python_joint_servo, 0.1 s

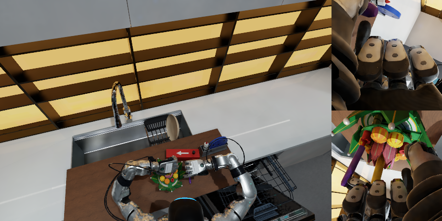R joints -73 -61 50 16 -8 -76 11, 229 -39 183, -10 36 -93, 24 -90 -37, 25, tips 13 -87 144, 10 -123 142, 12 -90 92, 28 -90 92, 44 -95 87. L joints -61 56 -11 -10 60 -70 -4, 289 39 210, 79 -22 -58, -27 -96 -1, 19, tips -6 97 134, -8 128 133, 0 97 84, 14 99 85, 28 102 82. Camera -56 61 1038, 63 1 -78, 1 -100 -1
right.servo_j([-1.281, -1.073, 0.869, 0.272, -0.144, -1.331, 0.199])
right.gripper.move(0.025)
right.move_thumb(0.013, -0.087, 0.144)
right.move_index(0.010, -0.123, 0.142)
right.move_middle(0.012, -0.090, 0.092)
right.move_ring(0.028, -0.090, 0.092)
right.move_little(0.044, -0.095, 0.087)
left.servo_j([-1.064, 0.980, -0.194, -0.182, 1.044, -1.219, -0.066])
left.gripper.move(0.019)
left.move_thumb(-0.006, 0.097, 0.134)
left.move_index(-0.008, 0.128, 0.133)
left.move_middle(0.000, 0.097, 0.084)
left.move_ring(0.014, 0.099, 0.085)
left.move_little(0.028, 0.102, 0.082)

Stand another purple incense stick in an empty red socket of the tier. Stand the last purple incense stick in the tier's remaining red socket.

right.servo_j([-1.258, -1.085, 0.850, 0.260, -0.166, -1.333, 0.191])
right.gripper.move(0.029)
left.servo_j([-1.069, 0.997, -0.198, -0.187, 1.006, -1.213, -0.087])
left.gripper.move(0.023)
left.move_thumb(-0.006, 0.098, 0.133)
left.move_index(-0.008, 0.127, 0.133)
